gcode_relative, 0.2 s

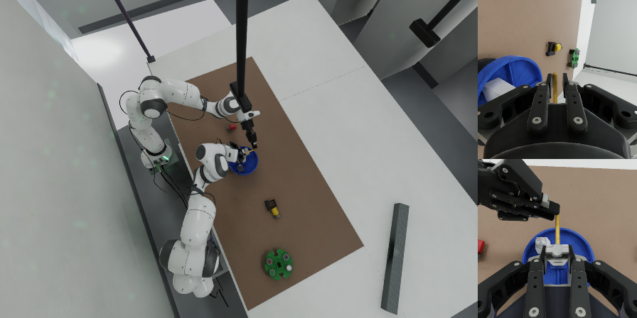R 474 46 251, 63 1 -77, 3 -100 1, 31. L 561 60 219, -7 -89 -45, 4 -45 89, 19. Camera 273 -331 1453, 13 28 -95, 91 -42 0

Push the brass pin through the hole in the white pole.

T1 G91 G1 X0.0 Y0.0 Z0.0 A0.0 B0.0 C0.0 S0.0
T2 G91 G1 X13.6 Y0.6 Z1.3 A0.0 B0.0 C0.0 S19.0
